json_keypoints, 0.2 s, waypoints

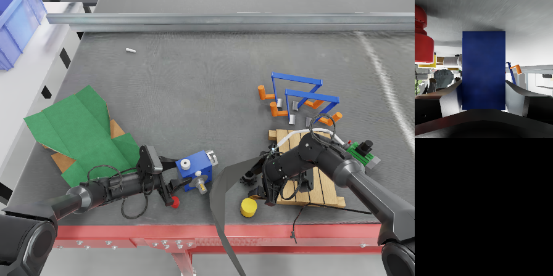R 300 -165 85, 14 45 -88, 96 -29 0, 56. L 357 27 74, 32 -89 -32, 94 33 0, 54. Camera 0 -9 746, 57 -5 -82, -10 -99 -1
{"right": {"points": [283.4, -219.4, 190.7, 263.4, -154.6, 84.7, 336.0, -176.4, 84.8]}, "left": {"points": [318.7, 133.8, 112.6, 391.6, 39.0, 74.1, 321.8, 14.3, 73.9]}}

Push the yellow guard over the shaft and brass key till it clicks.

{"right": {"points": [238.7, -210.8, 181.3, 218.4, -142.4, 77.6, 291.5, -164.1, 77.0]}, "left": {"points": [318.6, 133.8, 112.6, 372.5, 32.4, 74.1, 341.1, 21.2, 74.0]}}
